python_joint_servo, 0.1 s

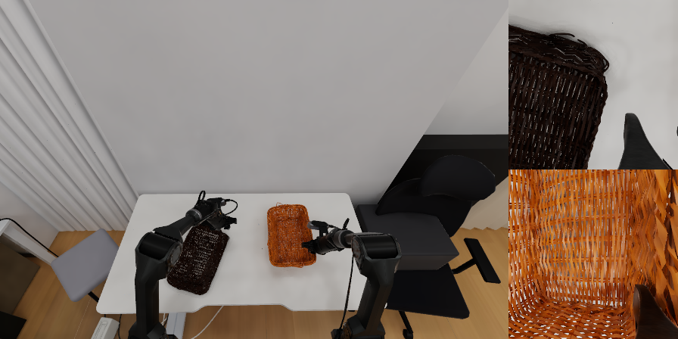R joints 2 109 -44 47 16 -43, 334 -253 114, 26 20 -94, -2 -98 -21, 13. L joints -20 116 -80 -7 41 -17, 413 126 176, 20 -17 -97, -4 -98 17, 33. Camera -116 17 1105, 68 -2 -73, -2 -100 1
right.servo_j([0.034, 1.907, -0.769, 0.827, 0.278, -0.742])
right.gripper.move(0.013)
left.servo_j([-0.350, 2.031, -1.400, -0.122, 0.710, -0.297])
left.gripper.move(0.033)

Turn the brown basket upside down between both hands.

right.servo_j([0.075, 1.827, -0.770, 0.460, 0.329, -0.447])
right.gripper.move(0.000)
left.servo_j([-0.458, 2.072, -1.505, -0.121, 0.761, -0.525])
left.gripper.move(0.041)
